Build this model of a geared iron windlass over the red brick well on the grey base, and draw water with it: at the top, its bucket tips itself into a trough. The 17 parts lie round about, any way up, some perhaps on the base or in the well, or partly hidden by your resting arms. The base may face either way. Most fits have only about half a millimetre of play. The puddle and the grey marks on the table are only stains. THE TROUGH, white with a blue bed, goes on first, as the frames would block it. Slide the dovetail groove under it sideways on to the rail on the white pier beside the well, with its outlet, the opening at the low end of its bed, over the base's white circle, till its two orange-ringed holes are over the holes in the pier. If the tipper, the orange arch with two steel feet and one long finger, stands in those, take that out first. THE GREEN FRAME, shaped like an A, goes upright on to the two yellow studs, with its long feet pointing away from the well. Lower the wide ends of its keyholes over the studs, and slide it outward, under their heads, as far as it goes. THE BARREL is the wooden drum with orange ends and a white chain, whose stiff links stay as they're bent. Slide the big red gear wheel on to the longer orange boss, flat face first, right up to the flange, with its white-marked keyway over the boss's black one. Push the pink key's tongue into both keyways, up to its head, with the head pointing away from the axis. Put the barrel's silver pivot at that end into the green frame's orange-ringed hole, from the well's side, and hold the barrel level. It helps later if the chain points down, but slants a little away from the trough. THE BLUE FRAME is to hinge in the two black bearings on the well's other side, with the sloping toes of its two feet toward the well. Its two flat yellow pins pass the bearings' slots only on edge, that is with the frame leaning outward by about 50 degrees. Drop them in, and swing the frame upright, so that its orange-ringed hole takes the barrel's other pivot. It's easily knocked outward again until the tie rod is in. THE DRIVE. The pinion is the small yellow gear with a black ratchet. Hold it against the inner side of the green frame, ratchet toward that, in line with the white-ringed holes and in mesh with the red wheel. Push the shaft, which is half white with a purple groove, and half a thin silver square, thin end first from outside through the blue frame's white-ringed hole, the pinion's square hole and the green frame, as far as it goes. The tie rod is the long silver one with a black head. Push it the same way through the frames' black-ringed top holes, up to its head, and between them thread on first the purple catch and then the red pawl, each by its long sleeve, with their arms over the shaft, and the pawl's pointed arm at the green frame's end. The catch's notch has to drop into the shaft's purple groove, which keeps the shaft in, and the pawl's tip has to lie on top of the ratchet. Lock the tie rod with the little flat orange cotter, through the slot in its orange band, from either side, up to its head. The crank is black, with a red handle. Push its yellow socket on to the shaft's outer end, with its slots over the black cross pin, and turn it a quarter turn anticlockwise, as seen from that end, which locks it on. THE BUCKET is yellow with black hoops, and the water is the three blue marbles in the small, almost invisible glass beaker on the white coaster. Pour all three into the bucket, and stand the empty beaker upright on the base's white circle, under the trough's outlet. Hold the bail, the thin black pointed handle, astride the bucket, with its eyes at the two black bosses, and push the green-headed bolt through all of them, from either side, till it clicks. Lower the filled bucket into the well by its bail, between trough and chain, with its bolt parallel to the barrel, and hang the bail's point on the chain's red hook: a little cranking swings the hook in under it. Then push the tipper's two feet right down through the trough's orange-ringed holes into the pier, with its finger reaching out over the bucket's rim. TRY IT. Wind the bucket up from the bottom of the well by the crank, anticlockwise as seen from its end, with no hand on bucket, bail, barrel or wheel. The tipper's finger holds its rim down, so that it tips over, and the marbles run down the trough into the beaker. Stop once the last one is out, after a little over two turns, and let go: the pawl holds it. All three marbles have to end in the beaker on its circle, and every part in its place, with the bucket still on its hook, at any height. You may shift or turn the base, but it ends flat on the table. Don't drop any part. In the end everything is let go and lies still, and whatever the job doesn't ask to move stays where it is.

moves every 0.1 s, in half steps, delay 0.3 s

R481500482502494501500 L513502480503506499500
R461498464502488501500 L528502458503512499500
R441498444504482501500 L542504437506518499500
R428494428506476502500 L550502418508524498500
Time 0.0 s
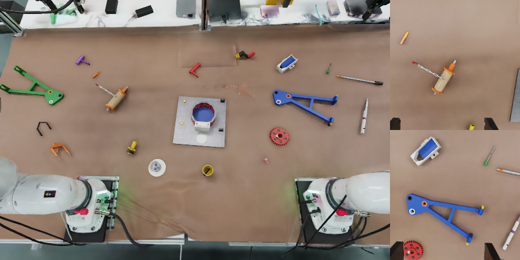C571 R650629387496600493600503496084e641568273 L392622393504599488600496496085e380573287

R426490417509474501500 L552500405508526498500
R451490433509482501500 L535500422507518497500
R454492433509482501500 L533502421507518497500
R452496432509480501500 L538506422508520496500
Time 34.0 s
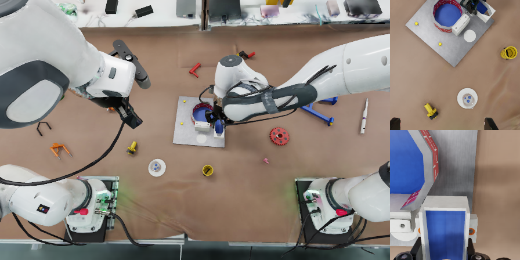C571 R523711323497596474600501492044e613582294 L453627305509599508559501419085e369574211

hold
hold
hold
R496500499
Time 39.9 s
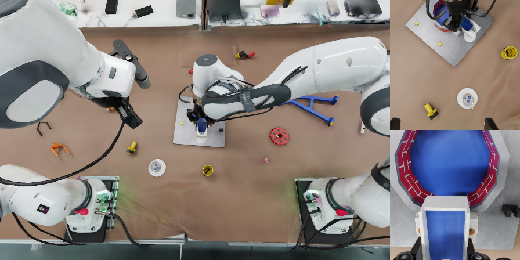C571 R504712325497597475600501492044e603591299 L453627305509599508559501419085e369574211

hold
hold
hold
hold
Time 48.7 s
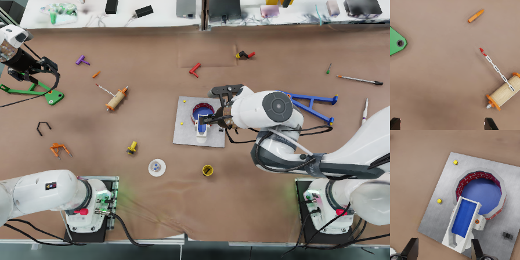C571 R510676319462588528591530529058e625566253 L345671362503600506595495532085e376564250

R493494500 L414532541498476506500
R493494500 L429526534497482505500
R494494501 L428530536497480505460
R496496499 L426532539498478503460
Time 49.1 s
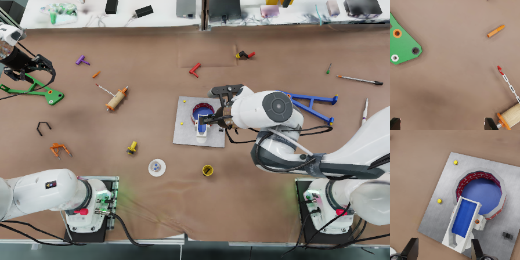C571 R510676319462588528591530529058e625566253 L334675367502600505590496542085e372564260

L418534544499476504460
L431528535499480504472
L431530538501480503487
L432532541499478502500
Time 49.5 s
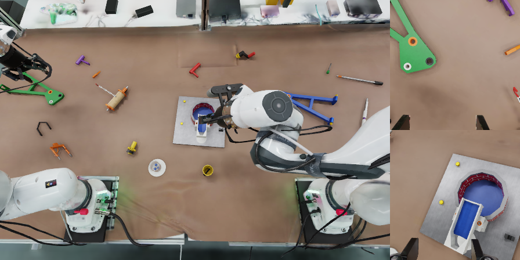C571 R509675319461588528591530529058e625566253 L324680372500600504585498552062e369566269

L424534545499474502500
L438528538500480500500
L438532543500478500500
L437536544501478498500
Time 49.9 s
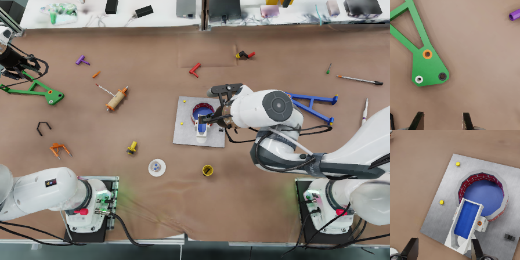C571 R509675319461588528591531529058e625566253 L314685376499600502579500561041e365570278

L430538547501474498500
L443530539501480498500
L440534539501478498500
L439538541501478498500
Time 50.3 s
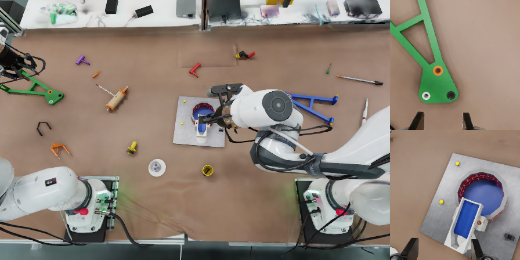C571 R509675319462588528591530529058e625566253 L304691381498600501572501569041e361574287

L432542544501474498500
L445532535501480498500
L446536534500480500500
L452534533499482497500
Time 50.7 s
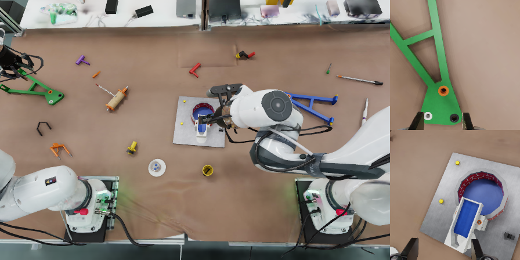C571 R509675319462588528591530529058e625566253 L296696386498600501566501575041e357580294

L456530530499482497500
L458526527499484497500
L471516519499488497500
L481516514501492498500
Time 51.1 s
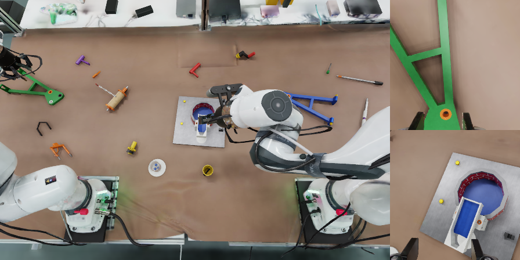C571 R509675319462588528591530529058e625566253 L287703391497600501557501582041e352587301

L491514511
L496514507
L496512507
L494512506
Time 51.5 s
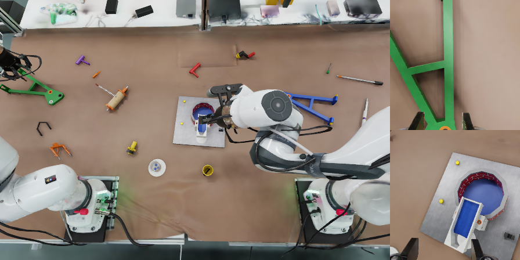C571 R509675319462588528591530529058e625566253 L282708393497600500553501585041e349592305

L493512507503496499500
L492512509
L492510509
L492506509
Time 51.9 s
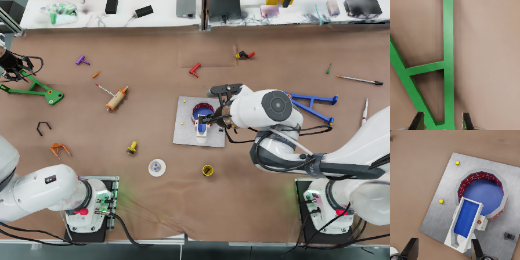C571 R509675319462588528591530529058e625566253 L282711393498600499553502585041e348594307

L494500508
L494496508
L496494507
L496494507
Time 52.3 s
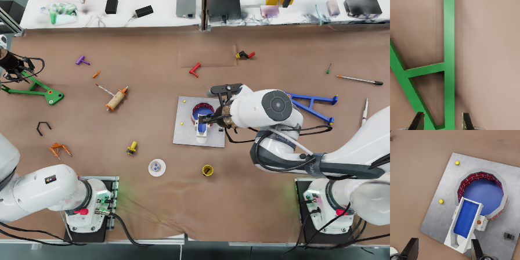C571 R509675319462588528591530529058e625566253 L281713394498600499553502585041e347596307

L496494507
L497494505
L498494506
L498494506
L498494506
L498494506
L498494506
L497494505
L496496502
L498496499
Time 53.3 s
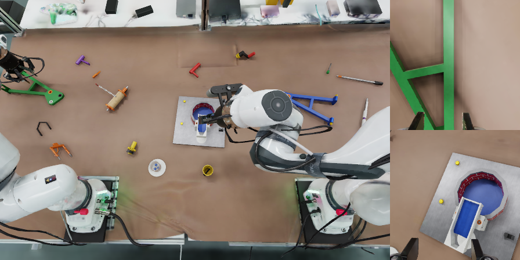C571 R509675319462588528591530529058e625566253 L281713394498600499552502585041e347596308

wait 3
L504504501500498500500
L509510501
L507518500
L507526500
L507532500
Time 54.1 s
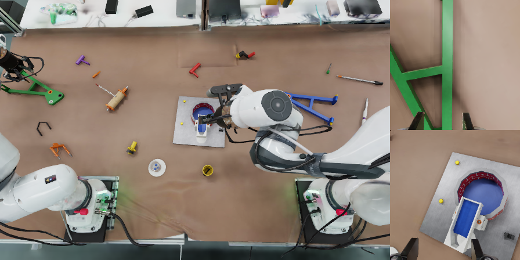C571 R509675319462588528591530529058e625566253 L281713395498600501551501586041e347596308

L507534500
L507534500
L509532501
L509532501
